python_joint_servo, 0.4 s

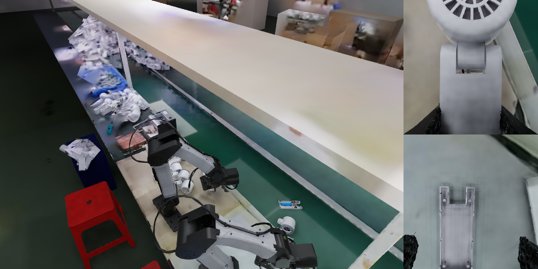R joints -37 62 36 -53 -17 -61, 178 -259 72, 32 12 -94, 42 -91 2, 82. L joints -27 83 39 -44 -41 -99, 241 189 58, 32 57 -76, 93 -34 13, 41. Camera -238 -383 931, 47 63 -61, 80 -60 0
right.servo_j([-0.651, 1.076, 0.622, -0.923, -0.290, -1.063])
right.gripper.move(0.082)
left.servo_j([-0.472, 1.453, 0.683, -0.769, -0.720, -1.735])
left.gripper.move(0.041)

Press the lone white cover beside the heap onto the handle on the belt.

right.servo_j([-0.655, 1.057, 0.622, -0.980, -0.307, -1.073])
right.gripper.move(0.081)
left.servo_j([-0.462, 1.461, 0.668, -0.779, -0.692, -1.734])
left.gripper.move(0.000)
